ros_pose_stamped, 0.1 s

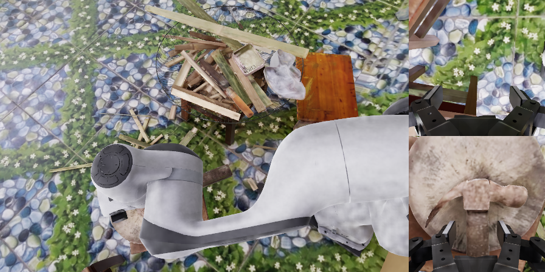R 493 72 307, -2 0 -100, 86 -51 -2, 52. L 322 274 317, -2 2 -100, -100 2 2, 85. Camera 321 63 987, 24 -30 -92, -80 -60 -2
right_pose: {position: {x: 0.4932, y: 0.0722, z: 0.3068}, orientation: {x: -0.868, y: -0.496, z: 0.007, w: 0.005}}
right_gripper: {position: 0.0518}
left_pose: {position: {x: 0.3224, y: 0.2743, z: 0.3170}, orientation: {x: 0.701, y: -0.713, z: -0.015, w: 0.002}}
left_gripper: {position: 0.0849}

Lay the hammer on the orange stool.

right_pose: {position: {x: 0.4928, y: 0.0713, z: 0.3027}, orientation: {x: -0.870, y: -0.494, z: -0.001, w: -0.002}}
right_gripper: {position: 0.0520}
